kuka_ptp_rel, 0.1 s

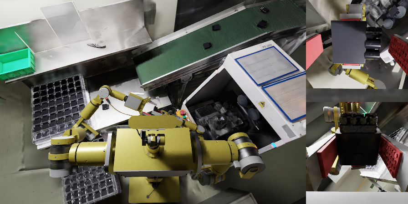R joints -114 100 -107 97 -83 61 -65, 337 -11 299, 31 92 22, 68 -6 -73, 49. L joints -114 -82 131 -106 -77 75 -86, 343 -5 305, -24 -89 -40, 63 -45 63, 82. Camera -146 -1 1341, 47 0 -88, -1 -100 -1

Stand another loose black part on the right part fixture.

R: GRIP(6.4)
L: PTP_REL {A1 -0.16, A2 0.09, A3 -0.14, A4 0.15, A5 0.40, A6 0.08, A7 -0.36}
L: GRIP(82.6)
